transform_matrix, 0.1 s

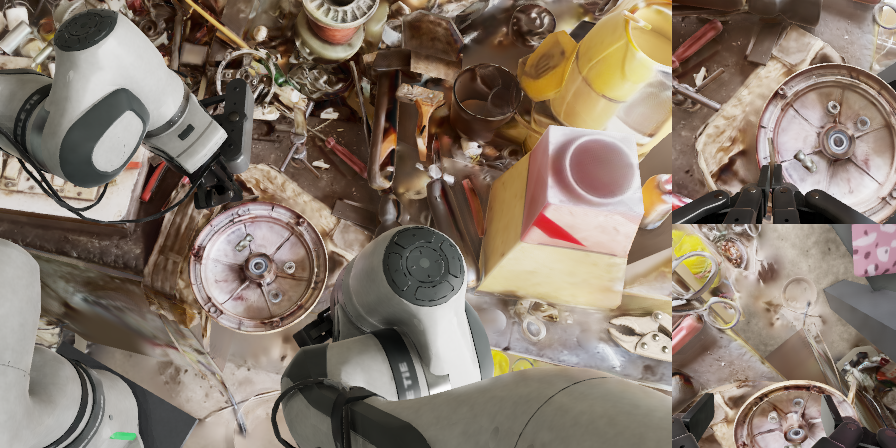R 270 55 133, 5 23 -97, -89 46 6, 89. L 363 282 103, 8 -30 -95, -88 -47 7, 7. Camera 46 -60 1013, 35 19 -92, 48 -88 0
right matrix: -0.458 -0.888 0.049 0.270 -0.859 0.456 0.233 0.055 -0.229 0.065 -0.971 0.133; gripper: 0.089
left matrix: 0.468 -0.880 0.083 0.363 -0.830 -0.469 -0.303 0.282 0.305 0.073 -0.950 0.103; gripper: 0.007

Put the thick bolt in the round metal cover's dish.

right matrix: -0.457 -0.888 0.048 0.270 -0.859 0.455 0.233 0.055 -0.229 0.066 -0.971 0.133
left matrix: 0.496 -0.866 0.065 0.353 -0.819 -0.491 -0.296 0.254 0.288 0.093 -0.953 0.084; gripper: 0.000
